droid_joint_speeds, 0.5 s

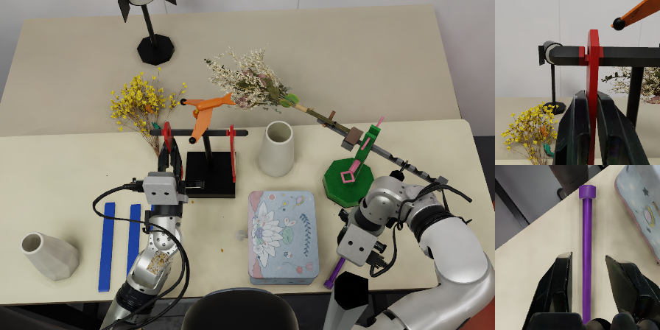R joints -84 -78 97 13 19 -50 72, 210 -200 61, -28 19 -94, 58 81 0, 25. L joints -26 28 -16 -23 -25 15 32, 378 119 208, 96 -4 26, -5 -100 1, 5. Camera -9 -3 864, 46 -2 -89, -5 -100 -1

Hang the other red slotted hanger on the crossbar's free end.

[0.00, 0.00, 0.00, 0.00, 0.00, 0.00, 0.00, 0.71, 0.04, -0.01, -0.01, 0.07, 0.03, -0.10, -0.03, 1.00]
